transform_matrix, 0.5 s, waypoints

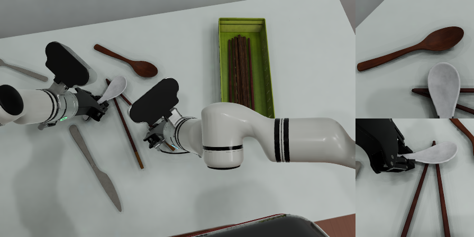R 403 13 14, 44 24 -87, 48 -88 0, 6. L 497 123 15, 35 -37 -86, -83 -55 -10, 17. Camera 110 33 781, 37 -9 -92, -24 -97 0
right matrix: 0.758 0.483 0.437 0.403 0.417 -0.875 0.244 0.013 0.501 -0.003 -0.866 0.014; gripper: 0.006
left matrix: 0.434 -0.831 0.348 0.497 -0.751 -0.547 -0.370 0.123 0.498 -0.101 -0.861 0.015; gripper: 0.017

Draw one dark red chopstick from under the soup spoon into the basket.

right matrix: 0.759 0.482 0.437 0.351 0.419 -0.876 0.239 -0.019 0.498 0.001 -0.867 0.013; gripper: 0.000
left matrix: 0.436 -0.830 0.348 0.496 -0.750 -0.548 -0.369 0.123 0.497 -0.100 -0.862 0.015; gripper: 0.014
